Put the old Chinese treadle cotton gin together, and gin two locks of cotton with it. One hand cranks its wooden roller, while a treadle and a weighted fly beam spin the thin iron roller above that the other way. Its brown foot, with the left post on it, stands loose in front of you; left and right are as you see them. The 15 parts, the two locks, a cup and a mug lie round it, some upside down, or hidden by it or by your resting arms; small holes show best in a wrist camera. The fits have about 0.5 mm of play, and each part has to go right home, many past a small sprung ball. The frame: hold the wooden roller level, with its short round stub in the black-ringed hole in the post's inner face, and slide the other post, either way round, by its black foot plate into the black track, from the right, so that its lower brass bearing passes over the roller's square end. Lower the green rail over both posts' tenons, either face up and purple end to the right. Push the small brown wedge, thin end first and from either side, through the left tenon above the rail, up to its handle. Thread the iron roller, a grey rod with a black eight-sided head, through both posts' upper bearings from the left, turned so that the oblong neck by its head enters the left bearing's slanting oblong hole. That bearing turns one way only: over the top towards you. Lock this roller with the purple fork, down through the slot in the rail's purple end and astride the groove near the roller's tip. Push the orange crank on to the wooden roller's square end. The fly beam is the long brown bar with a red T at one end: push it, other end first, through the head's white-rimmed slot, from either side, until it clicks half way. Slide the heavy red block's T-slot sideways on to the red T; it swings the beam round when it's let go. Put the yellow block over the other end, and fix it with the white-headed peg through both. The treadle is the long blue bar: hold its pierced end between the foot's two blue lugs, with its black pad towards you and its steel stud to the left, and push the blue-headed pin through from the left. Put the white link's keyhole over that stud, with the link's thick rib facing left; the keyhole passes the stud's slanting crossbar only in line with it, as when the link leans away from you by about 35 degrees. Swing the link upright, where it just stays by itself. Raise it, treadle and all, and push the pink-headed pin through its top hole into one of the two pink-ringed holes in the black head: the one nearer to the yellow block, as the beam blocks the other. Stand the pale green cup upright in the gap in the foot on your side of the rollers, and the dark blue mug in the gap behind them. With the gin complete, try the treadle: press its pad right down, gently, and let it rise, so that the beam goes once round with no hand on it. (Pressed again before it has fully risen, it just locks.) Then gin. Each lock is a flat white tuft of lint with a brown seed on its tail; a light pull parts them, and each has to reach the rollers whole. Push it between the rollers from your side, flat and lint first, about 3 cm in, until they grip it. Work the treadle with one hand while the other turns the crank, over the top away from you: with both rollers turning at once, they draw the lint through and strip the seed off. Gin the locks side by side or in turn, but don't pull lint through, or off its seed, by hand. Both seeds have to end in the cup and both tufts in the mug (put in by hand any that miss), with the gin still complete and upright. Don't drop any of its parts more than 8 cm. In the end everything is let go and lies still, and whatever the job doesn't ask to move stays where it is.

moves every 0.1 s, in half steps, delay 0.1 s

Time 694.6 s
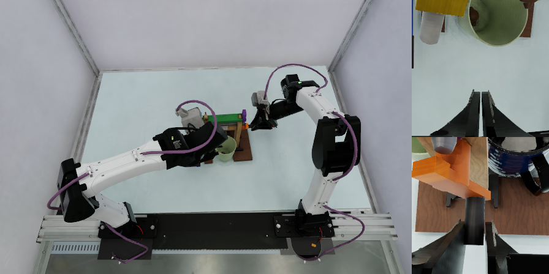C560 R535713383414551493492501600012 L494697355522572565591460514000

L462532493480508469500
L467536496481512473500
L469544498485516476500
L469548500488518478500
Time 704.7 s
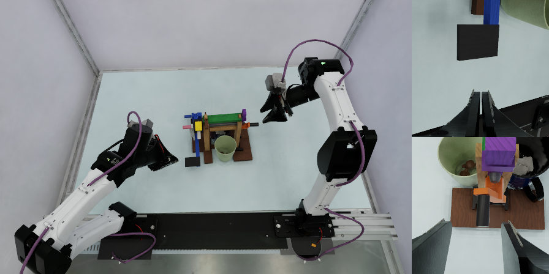C560 R541686377413549493492499600036 L468707351544569557578439514000

R514532508497498492500
R509522502499498494500
R506512499
R501506496
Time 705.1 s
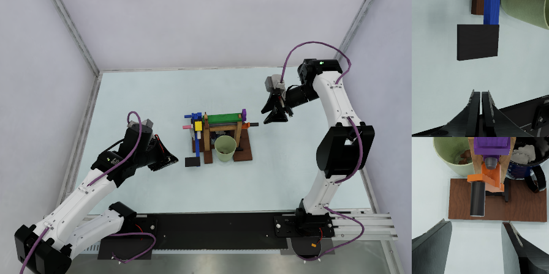C560 R542689378415552492491501600036 L468707351544569557578439514000

R501504496
hold
hold
hold
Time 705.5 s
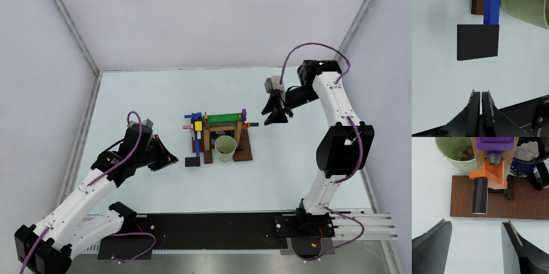C560 R542690378415552491491502600036 L468707351544569557578439514000

R498496500
R498496500
R498496500
R498496500
R498496500
R498496500
R498496500 L500502500500500500540
R500496498 L500502500500500500540
R500496498 L500502500500500500540
R500496498 L500502500500500500513
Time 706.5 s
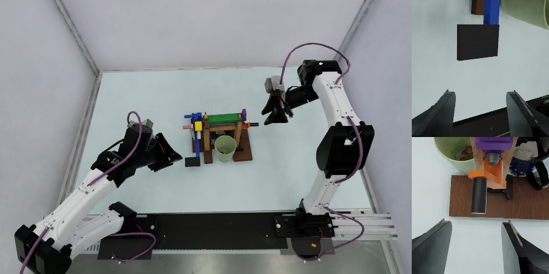C560 R543690378415552492491501600036 L468707351544569557578439514039

R500496498 L500502500500500500508
hold
hold
hold
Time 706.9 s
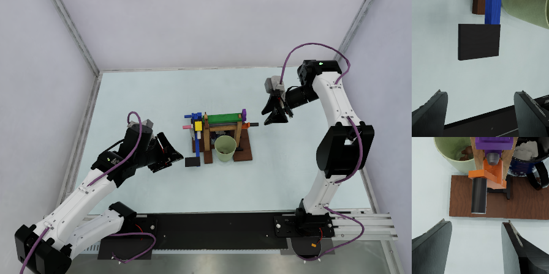C560 R543690378415552492491501600036 L468707351544569557578439514050

hold
hold
hold
hold
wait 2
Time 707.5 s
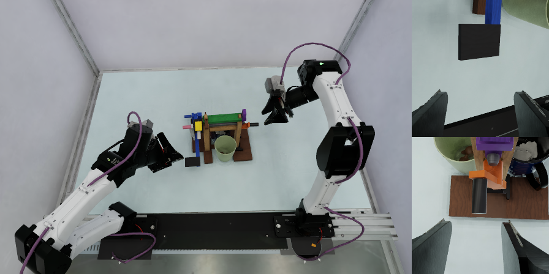C560 R543690378415552492491501600036 L468707351544569557578439514050

hold
hold
hold
hold
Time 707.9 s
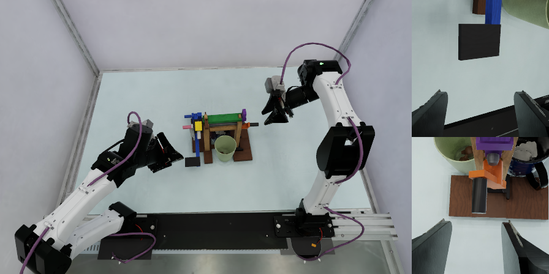C560 R543690378415552492491501600036 L468707351544569557578439514050

hold
hold
hold
hold
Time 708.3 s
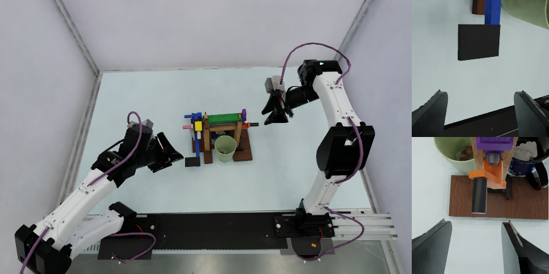C560 R543690378415552492491501600036 L468707351544569557578439514050

done
